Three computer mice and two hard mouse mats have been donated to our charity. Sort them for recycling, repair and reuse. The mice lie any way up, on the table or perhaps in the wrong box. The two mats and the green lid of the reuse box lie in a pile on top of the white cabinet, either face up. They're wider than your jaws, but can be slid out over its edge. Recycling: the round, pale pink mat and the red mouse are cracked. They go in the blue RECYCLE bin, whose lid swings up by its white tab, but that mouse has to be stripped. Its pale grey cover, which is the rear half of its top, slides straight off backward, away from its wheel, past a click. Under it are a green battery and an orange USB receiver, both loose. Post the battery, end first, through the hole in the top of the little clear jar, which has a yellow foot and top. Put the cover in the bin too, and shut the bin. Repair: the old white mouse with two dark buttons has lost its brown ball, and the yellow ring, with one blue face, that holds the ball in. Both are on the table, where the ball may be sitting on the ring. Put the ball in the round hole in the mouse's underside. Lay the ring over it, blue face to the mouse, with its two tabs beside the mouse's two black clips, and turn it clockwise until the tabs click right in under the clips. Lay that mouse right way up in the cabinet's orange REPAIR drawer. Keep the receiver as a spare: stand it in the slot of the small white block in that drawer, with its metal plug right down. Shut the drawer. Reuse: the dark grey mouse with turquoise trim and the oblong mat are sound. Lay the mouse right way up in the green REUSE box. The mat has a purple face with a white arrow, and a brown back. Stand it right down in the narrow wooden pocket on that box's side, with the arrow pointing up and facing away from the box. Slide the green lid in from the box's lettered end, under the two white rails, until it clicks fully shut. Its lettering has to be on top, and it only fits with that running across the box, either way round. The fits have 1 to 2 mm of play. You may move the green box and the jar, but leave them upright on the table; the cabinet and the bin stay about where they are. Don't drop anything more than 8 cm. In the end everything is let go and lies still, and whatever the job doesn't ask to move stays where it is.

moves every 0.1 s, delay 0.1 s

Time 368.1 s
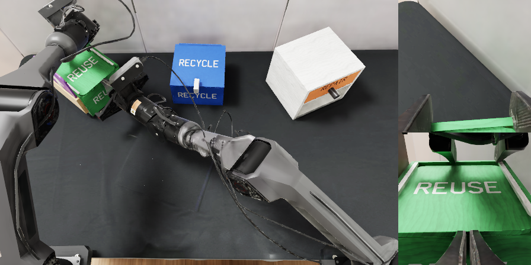C564 R434657365425517564565498576003 L406655393450574545566499575056

R519490487499501502537 L502501501496500498500
R526484480499501503523 L500493502497500498500
R527473477501500504505 L498485504
R525468478502500505500 L498475504
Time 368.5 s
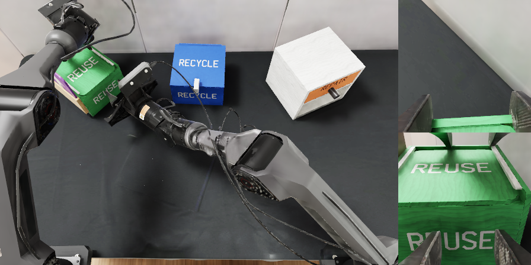C564 R441659361426521565566498575039 L407655393452577542566500575056

R521470480502500505500 L496467504
R517475483501500504500 L494463504
R510481489501500504500 L492468504502500502500
R504485493501500503500 L492469504503500502500
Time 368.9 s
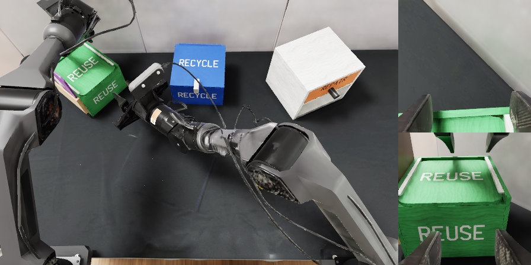C564 R448652355426519565566498575039 L409650393454579539566501575056

R501488496501500503500 L492469504503500502500
R499490497501500503500 L492469505504500502500
R499490497500500503500 L492469505504500502500
R499490497500500503500 L491471504504500502500
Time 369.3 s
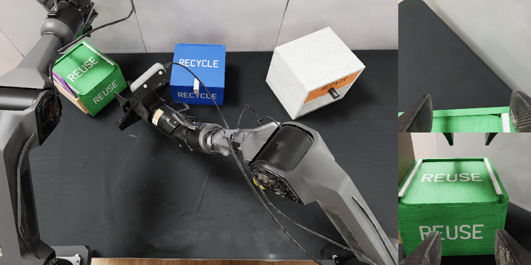C564 R449652355426519565566498575039 L409647393453580538565502576056

R499491497 L491472504503500502500
R499494498 L491472504503500502500
R500497499 L491472504504500502500
L491478503503500503500
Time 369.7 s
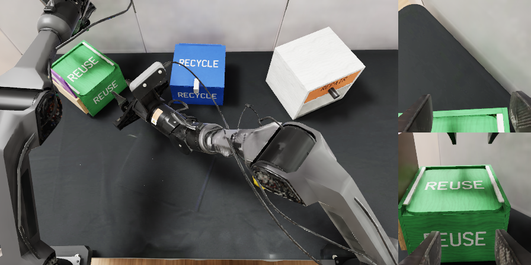C564 R449649354426517565566499575039 L409642393454580539565501576057

L491482503503500503500
L491483503503500502500
L491483504504500502500
L491483504504500502500
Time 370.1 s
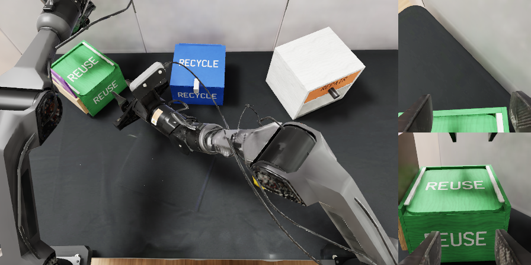C564 R449649354426517565566499575039 L409642393453580539565501576057

L491483504504500502500
L491484504503500502500
L493486503503500502500
L494490501
L495495500
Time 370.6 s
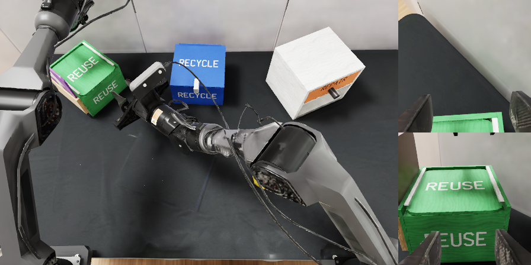C564 R449649354426517565566499575039 L408639394453578541566501575057

L497499500
hold
hold
hold
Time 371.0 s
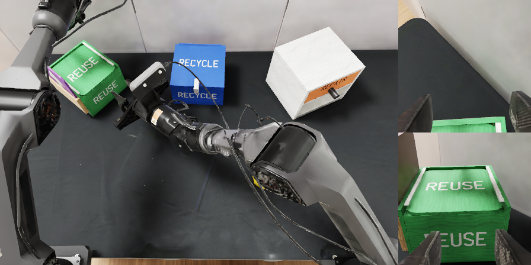C564 R449649354426517565566499575039 L407638394452578541566501575057

hold
hold
hold
hold
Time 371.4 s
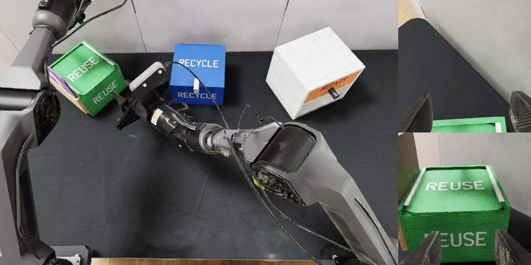C564 R449649354426517565566499575039 L407638394452578541566501575057

hold
hold
hold
hold
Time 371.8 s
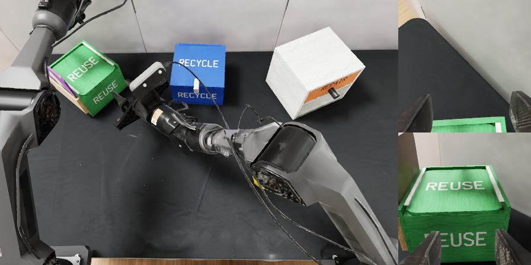C564 R449649354426517565566499575039 L407638394452578541566501575057

hold
hold
hold
hold
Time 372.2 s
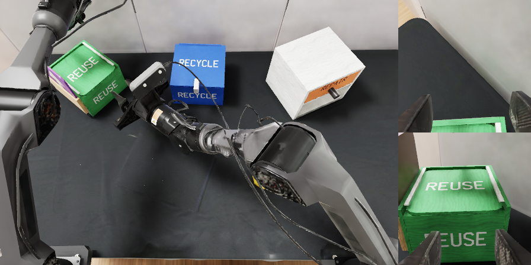C564 R449649354426517565566499575039 L407638394452578541566501575057

done
